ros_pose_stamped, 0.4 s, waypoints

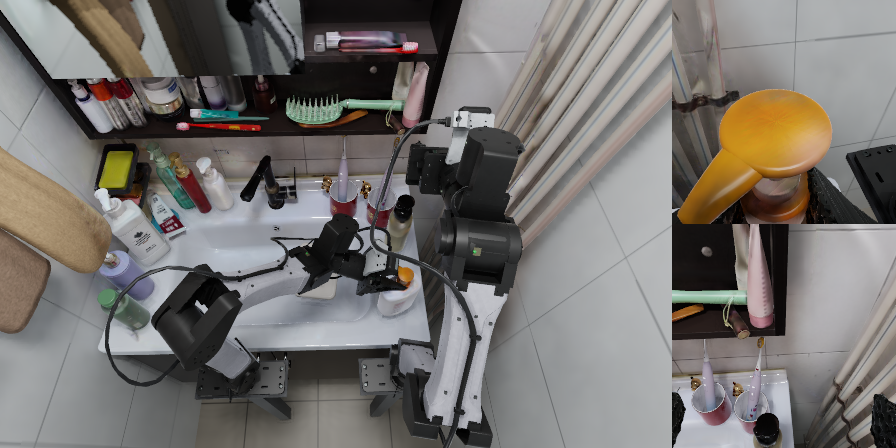R 265 -222 483, 93 -8 -37, -9 -100 0, 94. L 165 -178 180, -20 -93 -31, -98 21 -2, 30. Camera -160 -32 946, 53 -1 -85, -2 -100 -1
right_pose: {position: {x: 0.2648, y: -0.2216, z: 0.4827}, orientation: {x: 0.827, y: -0.038, z: 0.561, w: 0.025}}
right_gripper: {position: 0.0939}
left_pose: {position: {x: 0.1651, y: -0.1778, z: 0.1800}, orientation: {x: 0.504, y: -0.635, z: 0.372, w: 0.452}}
left_gripper: {position: 0.0295}

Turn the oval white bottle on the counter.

right_pose: {position: {x: 0.2649, y: -0.2215, z: 0.4828}, orientation: {x: 0.826, y: -0.037, z: 0.561, w: 0.024}}
right_gripper: {position: 0.0940}
left_pose: {position: {x: 0.1998, y: -0.1829, z: 0.1934}, orientation: {x: 0.608, y: -0.514, z: 0.477, w: 0.373}}
left_gripper: {position: 0.0195}
